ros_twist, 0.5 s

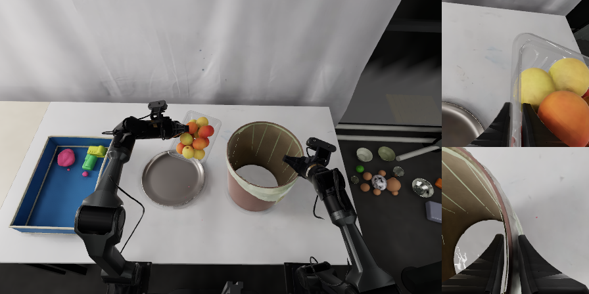R 317 -264 279, 65 -2 -76, -30 -93 -23, 11. L 442 130 285, 48 -62 -62, -33 -78 53, 8. Camera -102 20 1051, 52 -2 -85, 1 -100 3

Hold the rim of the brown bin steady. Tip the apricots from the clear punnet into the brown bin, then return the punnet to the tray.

right_twist: {linear: {x: 0.000, y: 0.000, z: 0.000}, angular: {x: 0.00, y: 0.00, z: 0.00}}
right_gripper: {position: 0.008}
left_twist: {linear: {x: 0.010, y: -0.136, z: 0.138}, angular: {x: 0.08, y: -0.26, z: 0.04}}
left_gripper: {position: 0.006}
